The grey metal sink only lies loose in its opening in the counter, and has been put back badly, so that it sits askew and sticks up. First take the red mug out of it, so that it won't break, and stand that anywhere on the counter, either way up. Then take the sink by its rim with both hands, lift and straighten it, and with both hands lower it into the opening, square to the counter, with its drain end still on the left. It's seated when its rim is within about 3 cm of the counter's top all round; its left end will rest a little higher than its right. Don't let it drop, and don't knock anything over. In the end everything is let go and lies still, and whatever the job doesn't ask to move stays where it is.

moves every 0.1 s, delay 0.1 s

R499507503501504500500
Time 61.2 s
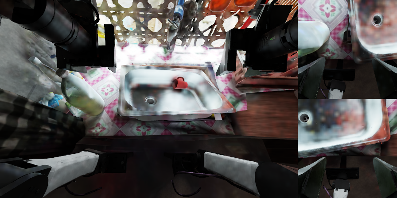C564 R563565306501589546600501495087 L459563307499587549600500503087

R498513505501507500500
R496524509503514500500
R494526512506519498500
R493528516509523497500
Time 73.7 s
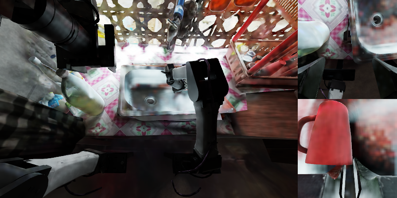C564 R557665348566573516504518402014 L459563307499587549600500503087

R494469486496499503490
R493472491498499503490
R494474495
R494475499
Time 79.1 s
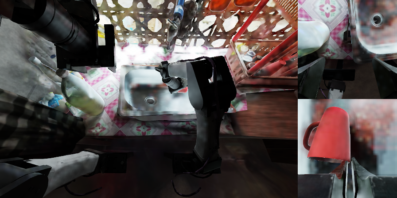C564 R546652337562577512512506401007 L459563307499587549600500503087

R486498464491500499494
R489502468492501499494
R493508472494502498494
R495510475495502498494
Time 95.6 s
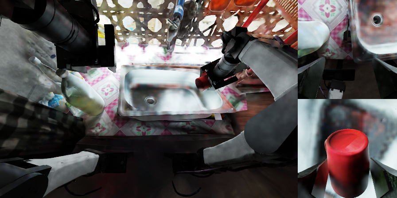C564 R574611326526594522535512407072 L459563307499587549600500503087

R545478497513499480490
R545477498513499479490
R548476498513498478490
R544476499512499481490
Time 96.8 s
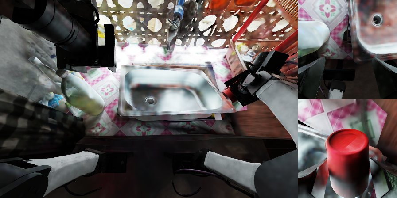C564 R606611312560572534541509409072 L459563307499587549600500503087

R551466503516499477490
R553465504516499476490
R553464507517497475490
R552463509517497475490
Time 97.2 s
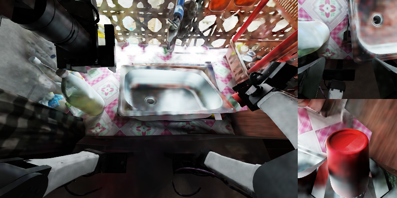C564 R618612307570562536541506409072 L459563307499587549600500503087

R554465509517496475490
R555467510516496475490
R555471509515496476490
R555472508515496475490
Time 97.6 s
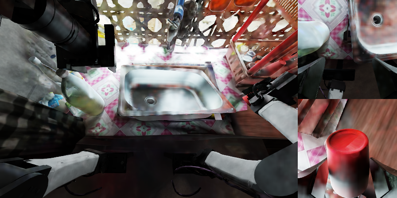C564 R631612304578549539541506409072 L459563307499587549600500503087

R556468508515495474490
R556466508515495473490
R557463507515495472490
R556462507515495471490
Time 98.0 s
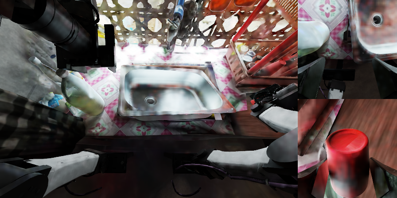C564 R646617302583538540541506409072 L459563307499587549600500503087

R556460507515495470490
R556459507515495469490
R557456508516495468490
R548450510515495470490
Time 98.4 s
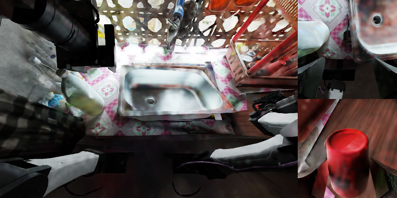C564 R658624299586529542542505409072 L459563307499587549600500503087

R540456510513495472490
R534464510512495474490
R529475509511495477490
R524481507509496480490
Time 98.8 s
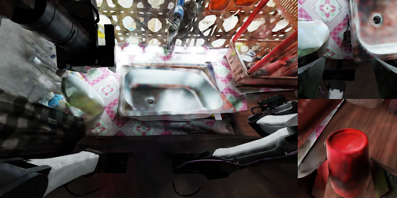C564 R669626300588514544544506410072 L459563307499587549600500503087

R517487504507497484490
R512486503505497487490
R509491502503497490490
R508496501502497492490
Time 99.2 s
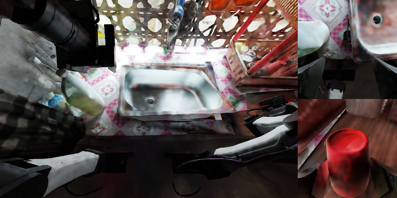C564 R672627301589505545545507411072 L459563307499587549600500503087

R508499501502498493490
R507501500501498494490
R506504499500498495490
R505506499500498496490
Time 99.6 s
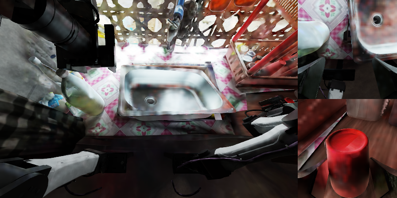C564 R673627302589501546546507411072 L459563307499587549600500503087

R504509498499498497490
R504512498499498498490
R503512498
R503512498
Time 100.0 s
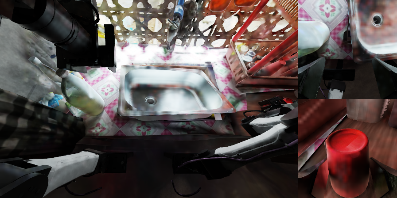C564 R673627302589497546546507411072 L459563307499587549600500503087

R502512497497498501490
R502512497497498501490
R502512498497498501490
R502512498497498501490
R503512497497498501490
R502512497497498501490
R502512498497498501490
R502512498497498501490
R502512497497498501490
R502512497497498501490
R502512497497498501490
R502512497497498501490
R502513498497498501490
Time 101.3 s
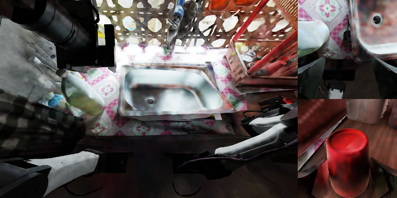C564 R673627302589496546546506411072 L459563307499587549600500503087

R502514498497498502490
R501514498498499502516
R500514497498500503516
R500511498498500502513
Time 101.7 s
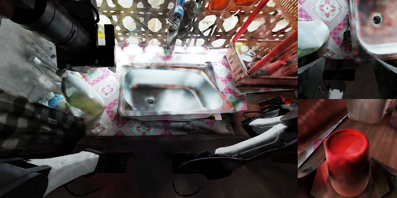C564 R674630302588498547547505412080 L459563307499587549600500503087

R501496499
R502490500501500497500
R502490500501500497500
R496483497499498498500
R490476494497497499500
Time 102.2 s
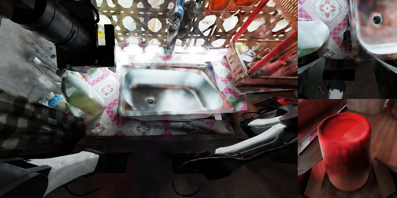C564 R673633301588502547547505412086 L459563307499587549600500503087

R482465490494494501500
R476455488492492502500
R479450490493492500500
R481447494491489500500
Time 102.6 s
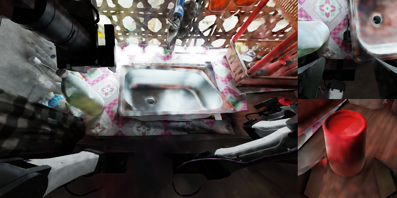C564 R667627297585511551551501414086 L459563307499587549600500503087

R480452496488487503500
R480457497484485506500
R480459498483484507500
R481463501482484508500 L501504504499500501500
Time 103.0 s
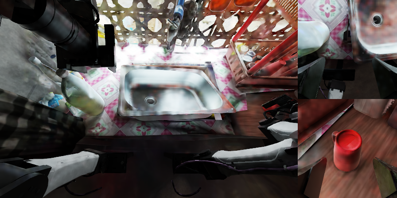C564 R662615295578523558561493421086 L459563307499587549600500503087

R482463502482483508500 L501509507497499501500
R479466502481483508500 L502517514495499502500
R476469501481483508500 L503525520493498503500
R470475501481484508500 L504532527492497504494
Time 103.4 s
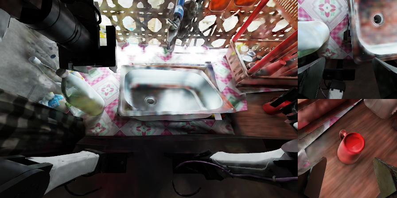C564 R659608296567540562571487431086 L459566309498589546600501503087

R465479503482483508500 L504536531491497505494
R461484506482483507500 L504539533491496506493
R457486511483482506500 L504539534491496506500
R466485511489486503500 L502526525495496505500
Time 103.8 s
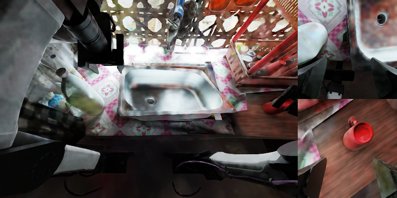C564 R652607295553560560581484444086 L461577317495594535600504504080

R466486510489487502495 L501523525495496505500
R466486509489488502495 L502521528496496506500
R474482510492490499500 L501517524497497505500
R473483510490490499500 L501525523494497506494
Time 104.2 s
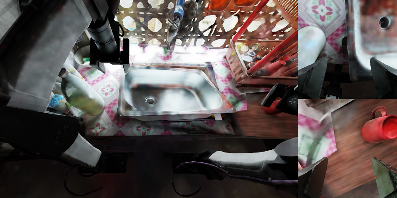C564 R639610299536573558591487460082 L463587326491596527600508506079

R472486508488489500500 L501527523493497507494
R478484507491491498500 L500520520495497506500
R475489508490490500494 L499526518493497507500
R471496506487490502494 L498529517492497507500
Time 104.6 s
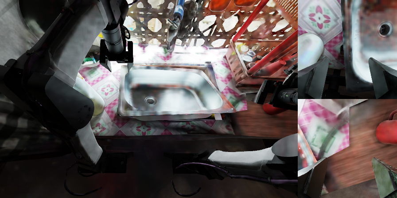C564 R632610301528580554594487470081 L464593332489597522599510507074

R478494506489492501500 L497522514494497506500
R475498508488491502500 L495529510493497507500
R472503505486490503500 L493533508492497507500
R477501504488492502500 L493526507494498506500
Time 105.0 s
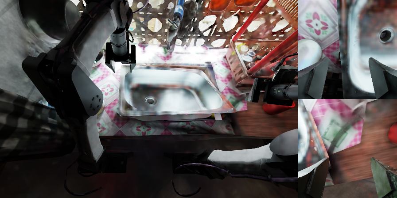C564 R624611304519586546597489480077 L465601338486597517599513508073

R473502506487491503495 L492532508496498505500
R471503506485490504495 L490534507498499504500
R468512510485489504495 L489534506499499504500
R467520510485489504500 L487532505499499504500
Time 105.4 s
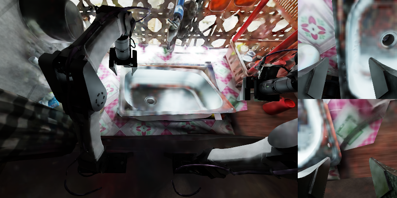C564 R616614307510593536599493492072 L465610339485598513599515508073

R474520506488492503500 L488523506500499504500
R483524505492496501500 L488522505500499504500
R491527507496499499500 L489521504500500504500
R495522505 L489519501498500504500
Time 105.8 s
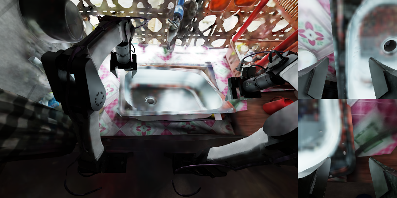C564 R607623310501596526600499502071 L464617341485598514599514509073

R497523507 L488519501498500504500
R500520509501501497500 L487520501498500504500
R501514509502501496500 L488520499497500504500
R501515509501501497500 L488520498497501504500
